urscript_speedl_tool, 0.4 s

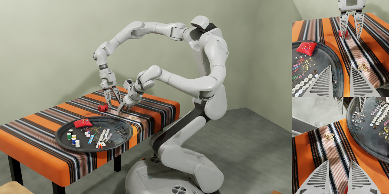R -202 747 1915, 29 93 -24, -83 12 -54, 61. L -137 722 1745, -41 74 53, 79 0 61, 54. Camera 826, 0 34 94, 100 0 0

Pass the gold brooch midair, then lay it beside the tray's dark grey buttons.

speedl(in_tool([0.075, -0.031, 0.048, 0.21, 0.01, -0.69]), a=5) # right
rq_move(141) # right
speedl(in_tool([0.001, 0.000, 0.000, 0.00, 0.00, 0.01]), a=5) # left
rq_move(143) # left
